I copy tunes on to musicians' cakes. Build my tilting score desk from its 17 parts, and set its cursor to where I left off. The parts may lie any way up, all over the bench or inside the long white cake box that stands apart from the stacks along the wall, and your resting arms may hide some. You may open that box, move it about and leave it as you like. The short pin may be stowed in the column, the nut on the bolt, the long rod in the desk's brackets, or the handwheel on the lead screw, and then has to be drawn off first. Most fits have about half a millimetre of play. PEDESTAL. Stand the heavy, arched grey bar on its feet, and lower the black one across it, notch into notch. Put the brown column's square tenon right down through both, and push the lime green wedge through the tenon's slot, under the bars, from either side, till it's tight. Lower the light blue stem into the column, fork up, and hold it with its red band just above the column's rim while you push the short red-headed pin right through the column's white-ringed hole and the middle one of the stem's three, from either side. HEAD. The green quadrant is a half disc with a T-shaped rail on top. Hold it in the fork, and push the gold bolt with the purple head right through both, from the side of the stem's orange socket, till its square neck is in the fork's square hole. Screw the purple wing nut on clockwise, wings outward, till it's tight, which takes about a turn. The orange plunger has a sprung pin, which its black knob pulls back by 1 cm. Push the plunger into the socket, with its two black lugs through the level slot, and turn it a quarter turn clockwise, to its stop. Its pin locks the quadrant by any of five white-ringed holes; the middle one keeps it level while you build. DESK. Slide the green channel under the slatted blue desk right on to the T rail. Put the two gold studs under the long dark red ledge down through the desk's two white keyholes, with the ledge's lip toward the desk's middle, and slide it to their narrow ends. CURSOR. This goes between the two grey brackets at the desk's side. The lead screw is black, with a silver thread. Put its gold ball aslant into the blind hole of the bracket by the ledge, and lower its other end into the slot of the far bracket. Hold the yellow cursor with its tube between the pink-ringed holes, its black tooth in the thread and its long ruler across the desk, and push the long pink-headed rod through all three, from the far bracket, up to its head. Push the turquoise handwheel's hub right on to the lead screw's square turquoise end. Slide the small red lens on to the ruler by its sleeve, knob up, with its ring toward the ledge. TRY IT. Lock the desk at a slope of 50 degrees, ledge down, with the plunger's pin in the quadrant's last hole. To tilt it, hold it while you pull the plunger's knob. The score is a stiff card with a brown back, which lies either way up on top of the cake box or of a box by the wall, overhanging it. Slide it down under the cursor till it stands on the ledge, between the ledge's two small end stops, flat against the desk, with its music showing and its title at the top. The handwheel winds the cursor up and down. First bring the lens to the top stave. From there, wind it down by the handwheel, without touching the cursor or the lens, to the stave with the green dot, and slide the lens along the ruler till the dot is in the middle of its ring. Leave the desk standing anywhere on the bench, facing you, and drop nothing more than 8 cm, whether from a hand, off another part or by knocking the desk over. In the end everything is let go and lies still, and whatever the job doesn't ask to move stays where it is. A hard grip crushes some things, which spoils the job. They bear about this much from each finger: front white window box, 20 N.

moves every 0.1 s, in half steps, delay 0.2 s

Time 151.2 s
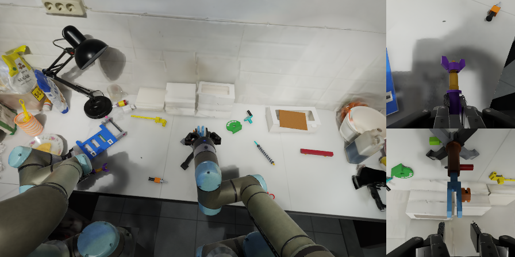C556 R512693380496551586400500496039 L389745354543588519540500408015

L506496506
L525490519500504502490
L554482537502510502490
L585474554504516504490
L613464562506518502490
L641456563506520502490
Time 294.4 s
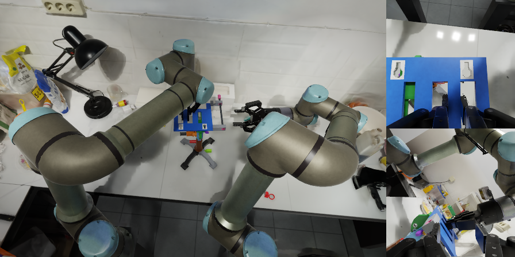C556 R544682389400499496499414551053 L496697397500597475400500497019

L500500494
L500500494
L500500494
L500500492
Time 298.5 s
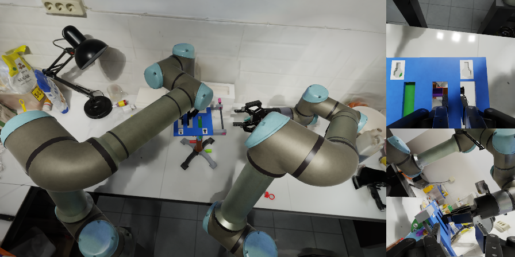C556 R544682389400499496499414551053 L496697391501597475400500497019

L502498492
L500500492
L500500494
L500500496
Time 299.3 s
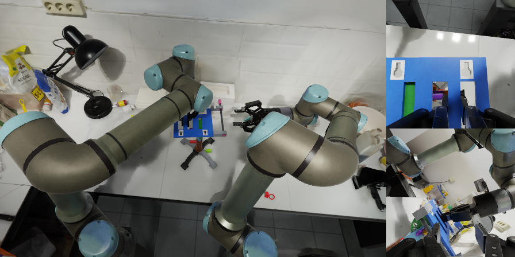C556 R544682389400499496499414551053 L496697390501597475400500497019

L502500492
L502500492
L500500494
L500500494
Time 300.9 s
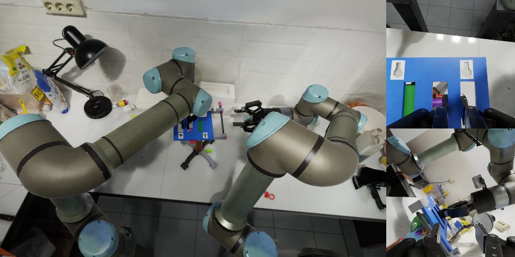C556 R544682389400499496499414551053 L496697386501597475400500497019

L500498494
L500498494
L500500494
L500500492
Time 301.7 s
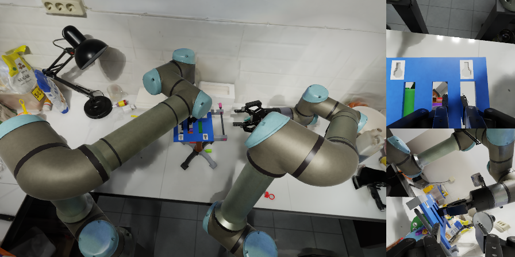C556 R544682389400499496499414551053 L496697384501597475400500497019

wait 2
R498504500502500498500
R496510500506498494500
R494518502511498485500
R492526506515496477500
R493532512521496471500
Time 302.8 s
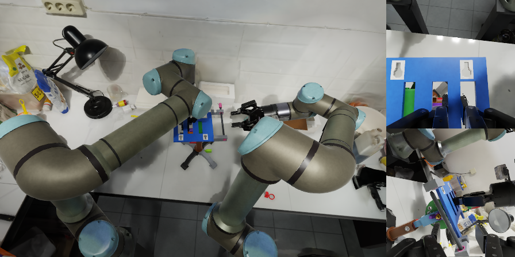C556 R543690392403525495475409534053 L496697384501597475400500497019

R506506550536502458500
R509492556536504460500
R509480556538506462500
R507470554536506466500
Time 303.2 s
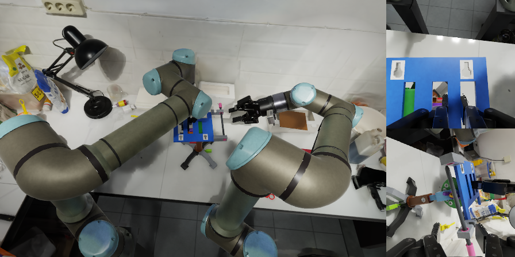C556 R544692401413550505451414514053 L496697384501597475400500497019

R504464550535506470500
R502460544531504474500
R502462536525504479500
R501468526519504485500
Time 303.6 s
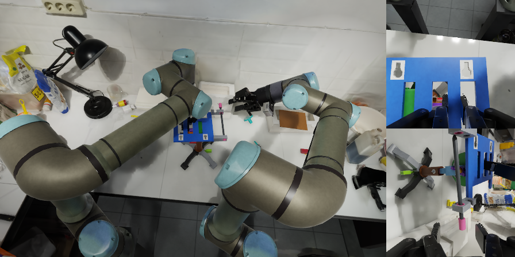C556 R545685410425563521435424498053 L496697384501597475400500497019

R501480516512504491500
R498490506506502496500
hold
hold
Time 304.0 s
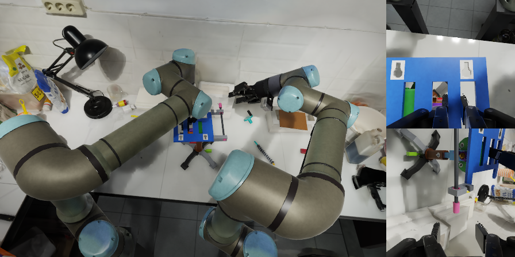C556 R545681414431566528430429492053 L496697384501597475400500497019

hold
hold
R492508496500500500476
R484516493500500498476
R477522489500500496477
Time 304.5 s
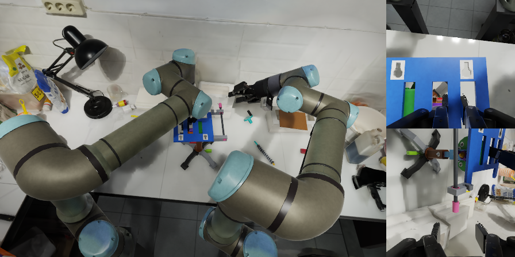C556 R545681414431566528429430492053 L496697384501597475400500497019

R482518491500500496493
R484516493500500496500
R486514493
R484516493500500496500
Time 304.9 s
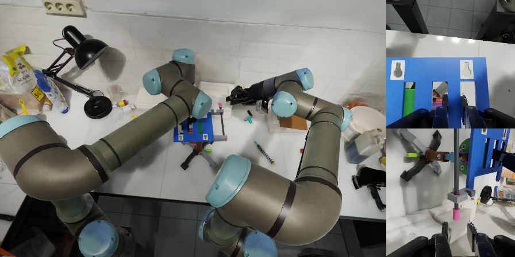C556 R541685412432568528428431492029 L496697384501597475400500497019

R486514493
R488512495500500496500
R492508496
R492508500
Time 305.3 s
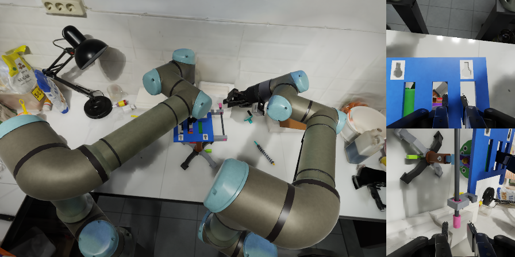C556 R538687411434569528427433492029 L496697384501597475400500497019

R492508502
R490510504
R492510504
R492510504
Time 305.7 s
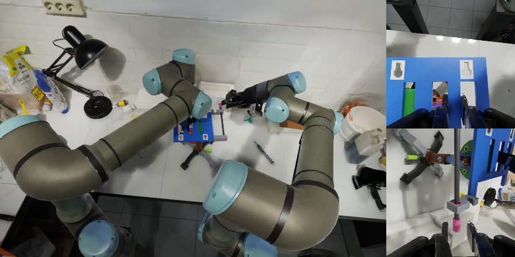C556 R537689411434570528426433492029 L496697384501597475400500497019

R494508502
R494508502
R494506502
R494506502
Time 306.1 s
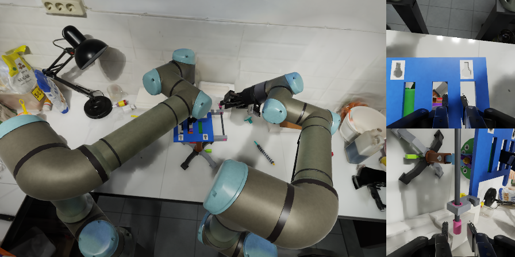C556 R536690412434570528426433492029 L496697384501597475400500497019

R494506502
R496506502
R496506502
R496506502
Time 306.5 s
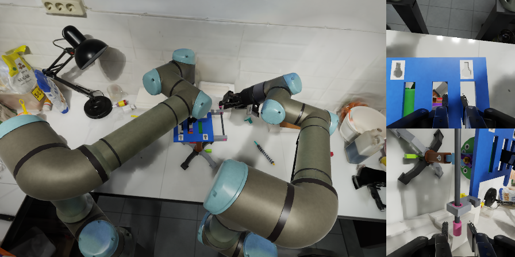C556 R535691412434570528426433492029 L496697384501597475400500497019

R496506502
R496504502
R496504502
R496506502
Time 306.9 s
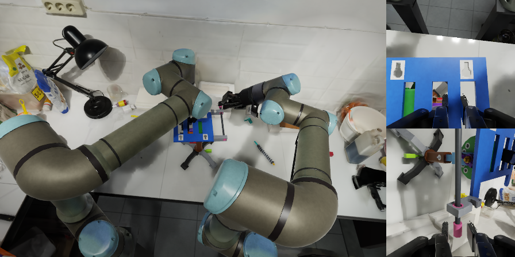C556 R534692412434570528426433492029 L496697384501597475400500497019

R496506502
R496506502
R496504502
R498504502
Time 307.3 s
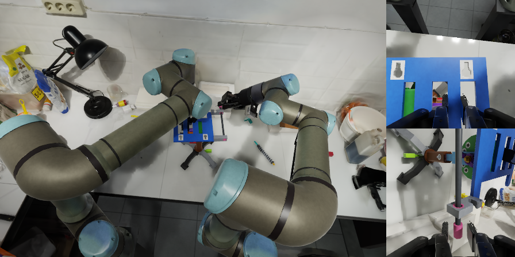C556 R534692413434570528426433492029 L496697384501597475400500497019

hold
R500502500500500500471
R498500500500500500471
R498500500500500500472
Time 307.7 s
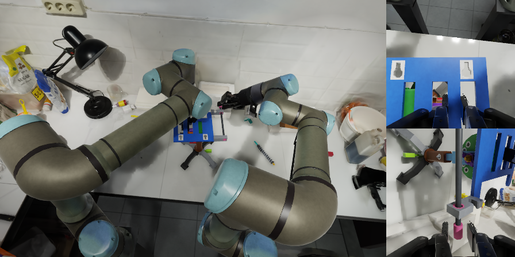C556 R533693413434570528426433492029 L496697384501597475400500497019

R500500500500500500488
R500500500500500500488
R500500500500500500488
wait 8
R500500502
R500500504498500500490
R500500506
R500502506496500500490
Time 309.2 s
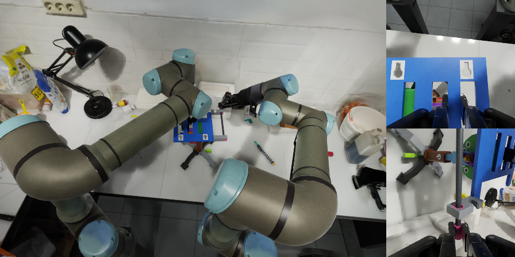C556 R533693413434570528426433493013 L496697384501597475400500497019

R500502506
R500502506496500500490
hold
hold
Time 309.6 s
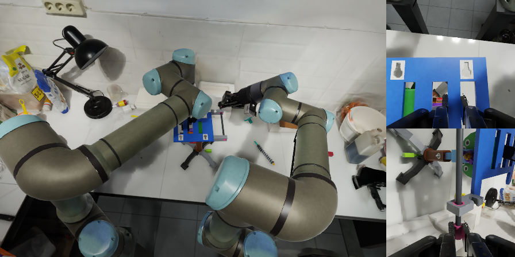C556 R533693414434570527426433494013 L496697384501597475400500497019

R500500502496500498490
R500500504
R500500504
R500502504
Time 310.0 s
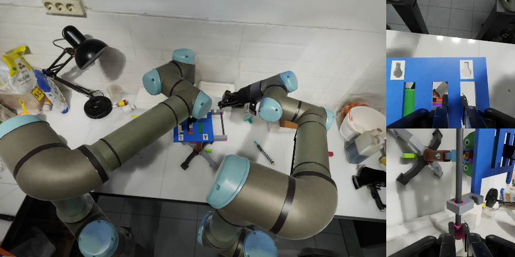C556 R533693415434571525426433495013 L496697384501597475400500497019

R500502506498500500490
R500502506
R500500504
hold
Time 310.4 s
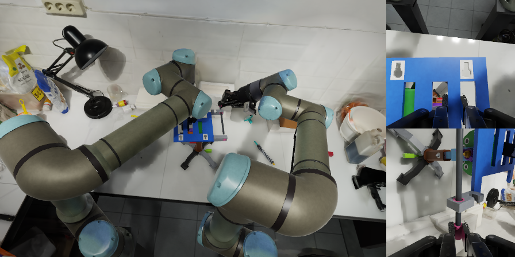C556 R533693416434571524426433496013 L496697384501597475400500497019

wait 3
R499500512
R499500524
R500500532
R500500532
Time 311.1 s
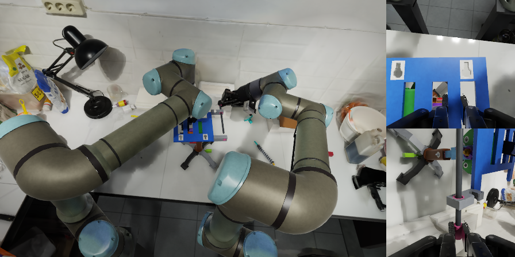C556 R533693418434572524426433496013 L496697384501597475400500497019

R498500532
R498500534498500500490
R500500534
R500500532
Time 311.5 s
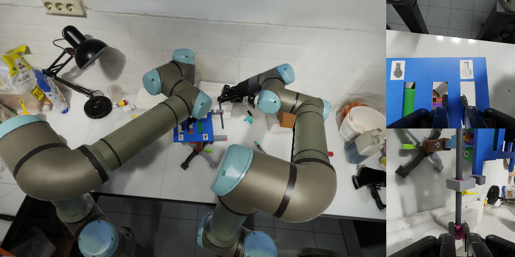C556 R533693423434572524426433496013 L496697384501597475400500497019

R500500532
R498500532
R500500534
R498500532
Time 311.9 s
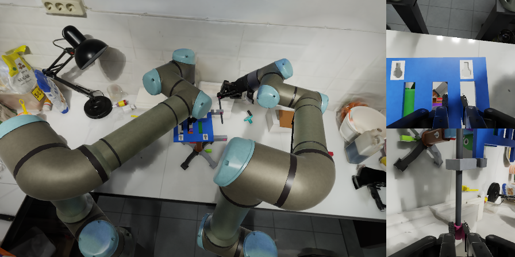C556 R533693429434572523426433497013 L496697384501597475400500497019

R500500532
R497500530
R499500522
R499500520
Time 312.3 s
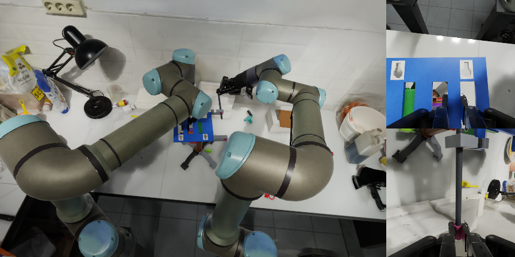C556 R532693435434572523426433497013 L496697384501597475400500497019

R501500520
R499500522
R499500520
R499498518
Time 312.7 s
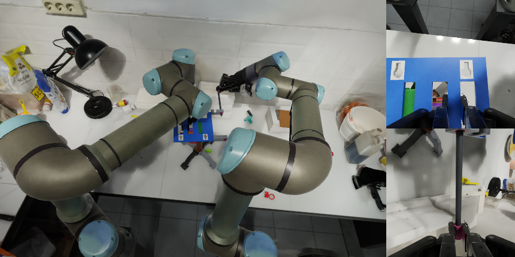C556 R532693439434572523426433497013 L496697384501597475400500497019

R499498518
R499500514
R499500514
R501500512
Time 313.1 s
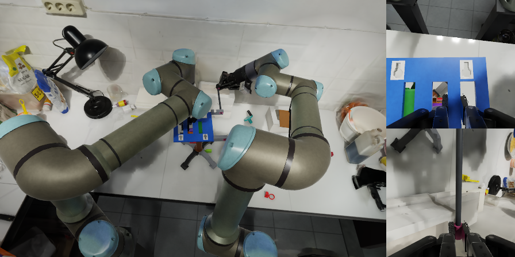C556 R532693442434572523426433497013 L496697384501597475400500497019

R501500512
R500500510
R498500510
R498500508
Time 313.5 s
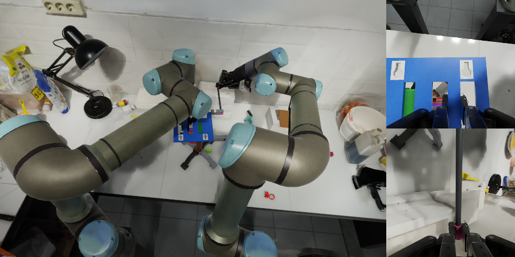C556 R532693444434572523426433497013 L496697384501597475400500497019

R498500506
R500500506
R500500506
R500500506
